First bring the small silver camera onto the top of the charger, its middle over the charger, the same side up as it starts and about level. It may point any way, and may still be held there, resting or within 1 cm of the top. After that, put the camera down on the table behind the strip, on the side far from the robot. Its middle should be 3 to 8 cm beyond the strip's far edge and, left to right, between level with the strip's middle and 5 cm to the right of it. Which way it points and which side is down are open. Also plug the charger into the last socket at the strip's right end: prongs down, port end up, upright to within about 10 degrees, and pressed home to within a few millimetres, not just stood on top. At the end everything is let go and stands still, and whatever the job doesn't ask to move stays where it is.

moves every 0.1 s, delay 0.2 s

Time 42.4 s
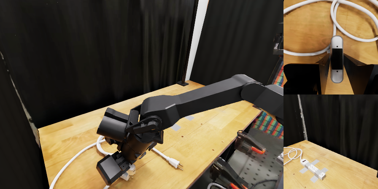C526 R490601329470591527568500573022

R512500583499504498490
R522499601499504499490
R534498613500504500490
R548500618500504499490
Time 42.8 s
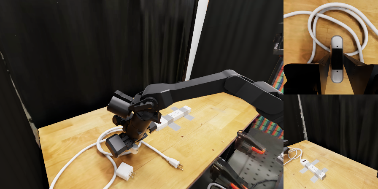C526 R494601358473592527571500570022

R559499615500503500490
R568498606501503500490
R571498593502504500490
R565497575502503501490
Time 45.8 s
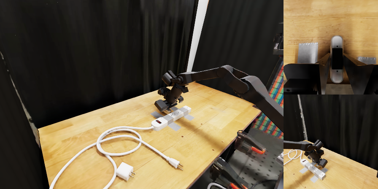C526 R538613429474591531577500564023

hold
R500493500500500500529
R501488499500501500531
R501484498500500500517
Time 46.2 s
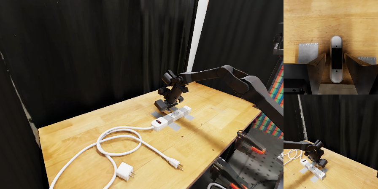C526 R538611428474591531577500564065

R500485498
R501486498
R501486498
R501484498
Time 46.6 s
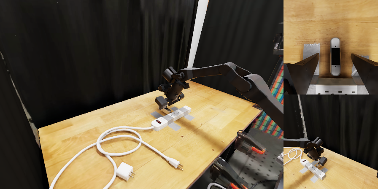C526 R539606428474591531577500563071

R501485498
R501491499
R500497499
hold
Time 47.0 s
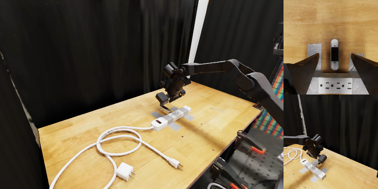C526 R539601428474591532577500563071

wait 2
R496500497500498499500
R487500489501493498500
R476500477502485495500
R464500464503478493500
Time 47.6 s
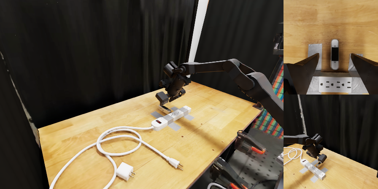C526 R537601426474592531575499566071

R456499454504472492500
R452498445504467491500
R449497435505462489500
R450498427506459489500
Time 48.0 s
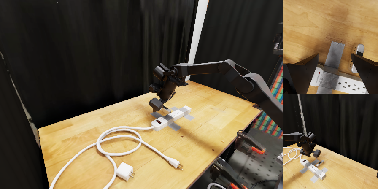C526 R521600409473593525545489589071

R453499420507457489500
R458498417508456489500
R464496416508456490500
R470496417508457491500
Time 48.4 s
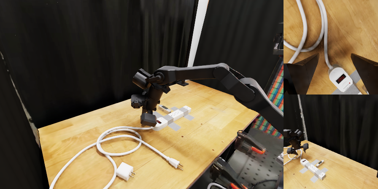C526 R502599378474595517485478596071

R478498420507459492500
R484497426506463493500
R490498436506468494500
R493497447505473495500
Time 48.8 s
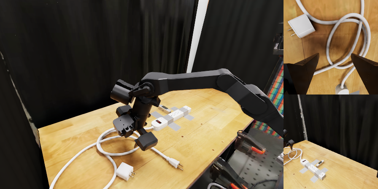C526 R492598346476596512432475569071

R497499462504480496500
R499499479502489498500
R500500492501496500500
hold
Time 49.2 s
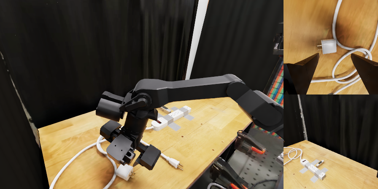C526 R490597329478597510414476545071

hold
hold
hold
hold
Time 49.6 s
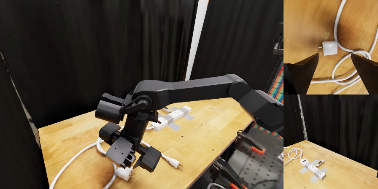C526 R490597329478597510414476545071

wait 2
R499500500503489499500
R500500500506478497500
R500500500510461495500
R500500500513450494500
R500500499514445494500
R500500500514445494500
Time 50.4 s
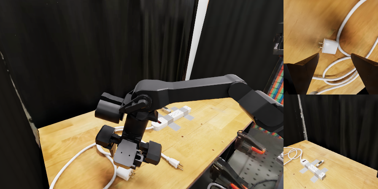C526 R490597329478597510402478497071

R500501500514445494500
R500501501514445494500
R500500500512456495500
R499499501509467497500
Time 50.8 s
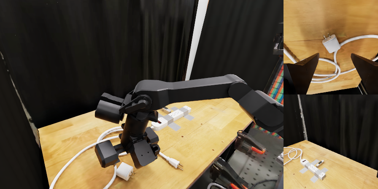C526 R490597328478597510433492427071

R501506500504484498491
R501512501501495498491
R500516502
R500515502499500498500
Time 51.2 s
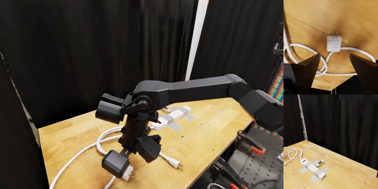C526 R490599328478597510457500410058

R501516501
R500510500
R500509500
R500511500
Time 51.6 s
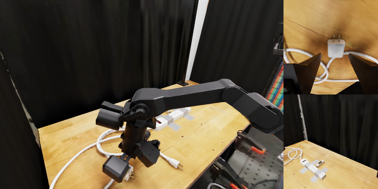C526 R490605329480598510456500410062

R500513500
R500513500
R500510500
R500509500
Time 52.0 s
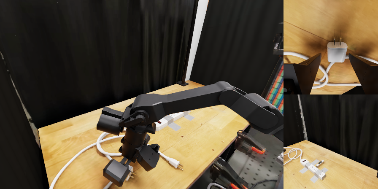C526 R490609329480598510456500410062

R500507500
R500506500
R500504500500500499460
R500502500500500499460
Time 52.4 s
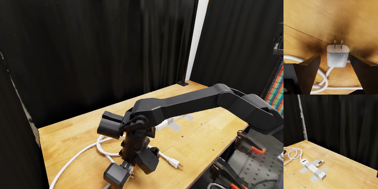C526 R490612329480598510456500410062

R500501499500500500460
R500501499500500500463
R500500499500500500463
R500500500500500500463
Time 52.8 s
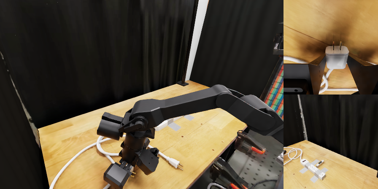C526 R490612329480598510456500410039

R500495500
R500488500
R500484500500500501490
R501484500
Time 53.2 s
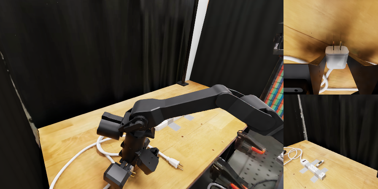C526 R490610329481598509456500410039

R500484500500501502490
R500484500
R500490500
R500490501
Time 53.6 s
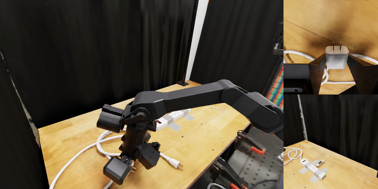C526 R490604329479597510456500410039

R500488499501500501490
R500485499
R500485499
R500490501
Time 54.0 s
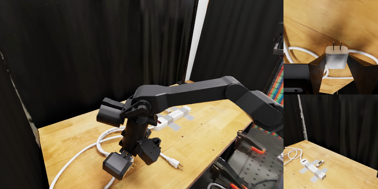C526 R490600329478597510456500410039

R500496501
R500499500
hold
hold
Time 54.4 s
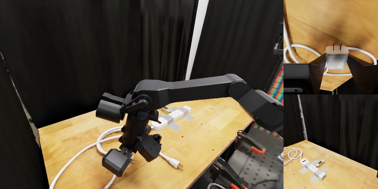C526 R490597329478597510456500410039

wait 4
R502501504499502500490
R506501515498507500490
R514503529497515498490
R523504542496523496490
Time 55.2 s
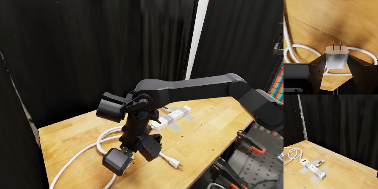C526 R491597331479597510453499412039

R531505551495530495490
R539505558494535495490
R548506562494540494490
R555505562494543494490
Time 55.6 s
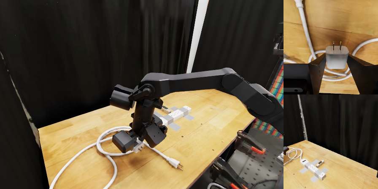C526 R503599351489599511423498437038

R562505560494545493490
R565504555494546493490
R567502549495546493490
R567503542495544493490
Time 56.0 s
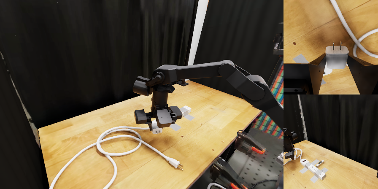C526 R526600376504600506400504494038

R565501534495541493490
R559500527496538494490
R552500519497533494490
R543500513497527495490
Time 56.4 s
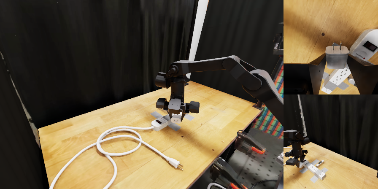C526 R552600391514599495414515550038

R532501508497520496490
R519500505499512498490
R507500501500505499490
hold
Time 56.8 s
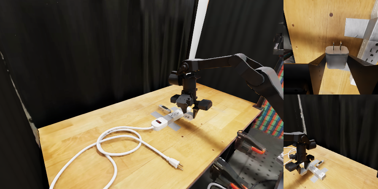C526 R566600396517598488434520572038

hold
hold
hold
hold
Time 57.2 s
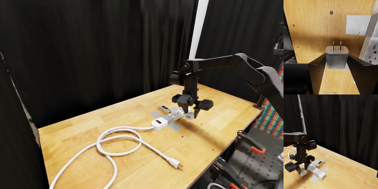C526 R566600395517598488434520573038

R500500500501511499490
R500500500503522498490
R500501500506540495490
R500500500508552494490
R500500500509558494490
R500501500509557494490
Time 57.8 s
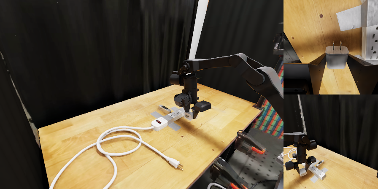C526 R566600395517598488479516596038

R500500500509557493490
R500500500509557493490
R500500500507545495490
R500500500505534496490
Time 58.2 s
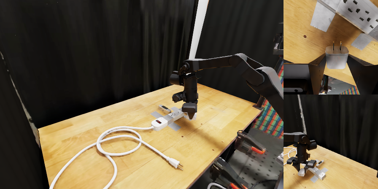C526 R566600395517598487555501583038

R500506500501517499490
R499512500499507501490
R500514500498501502490
R499512500
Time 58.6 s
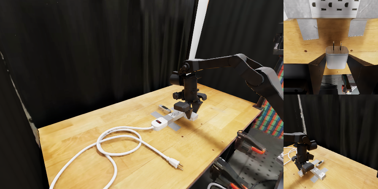C526 R567602395516598486578496563038

R499510500499501501490
R500509500498501501490
R500509500
R500506500
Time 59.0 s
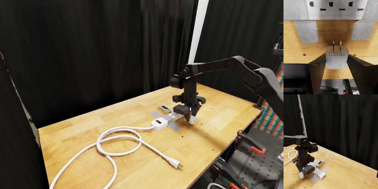C526 R566606395514598484579499562038

R499505500
R500506499
R500507500
R499506499
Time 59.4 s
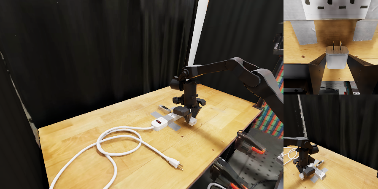C526 R566608395514598483579500561038

R500505499
R500505499
R500505499
R500504500
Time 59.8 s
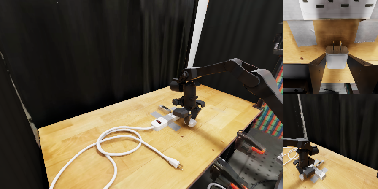C526 R566610395514598483579500561038

R500504500
R500505500
R500504500
R500503499
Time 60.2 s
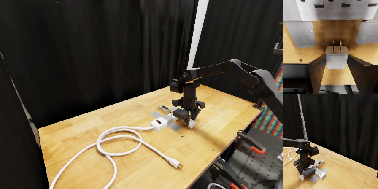C526 R566611395514598483579500561038

R500502499
R500501500500500500523
R499500499500500501523
R499500500500500501522
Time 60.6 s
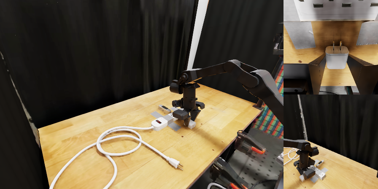C526 R566612395513598484579499561039

R500499500
R500500501506500504500
R499501501512500509500
R498501503516500512500
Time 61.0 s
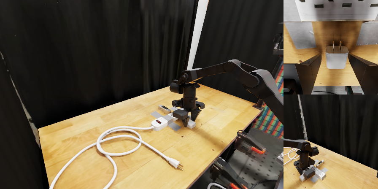C526 R567612394512598485579500561059

R498499503516500512500
R498498502516500512500
R498498502516500512500
R498499501515500512500
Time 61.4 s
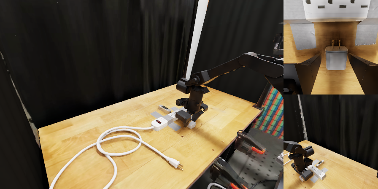C526 R566612396495600507579499561059

R498499501515500512500
R498499502516500512500
R498498502516499512500
R499498502515500512500
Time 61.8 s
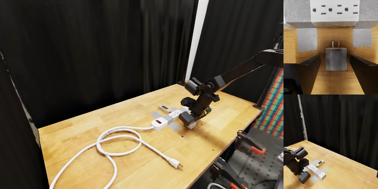C526 R565612396479594528579499561059

R499499501515500512500
R499499501516500512500
R499499501516500512500
R499498501516500512500
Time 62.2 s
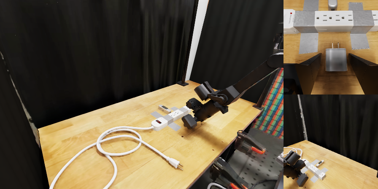C526 R565612397465581547579499561059

R499498501515500512500
R499499500515499512500
R499500500516499512500
R499499500516500512500
